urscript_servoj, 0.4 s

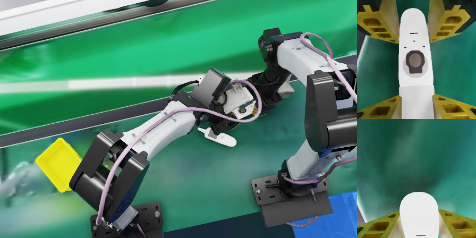R joints -3 100 58 -61 -18 71, 235 -189 41, -21 33 -92, -96 -26 13, 31. L joints -50 104 62 -22 20 17, 216 -116 57, 0 -53 -85, -95 -27 17, 25. Camera -4 7 877, 29 2 -96, -21 -97 -9
servoj([-0.0549, 1.7525, 1.0085, -1.0729, -0.3208, 1.2408]) # right
rq_move(172) # right
servoj([-0.8770, 1.8140, 1.0775, -0.3859, 0.3470, 0.2902]) # left
rq_move(187) # left

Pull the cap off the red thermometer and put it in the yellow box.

servoj([0.0254, 1.8405, 1.1102, -1.2447, -0.4974, 1.4299]) # right
rq_move(255) # right
servoj([-0.7248, 1.8590, 1.3198, -0.9158, 0.5024, 0.6002]) # left
rq_move(255) # left
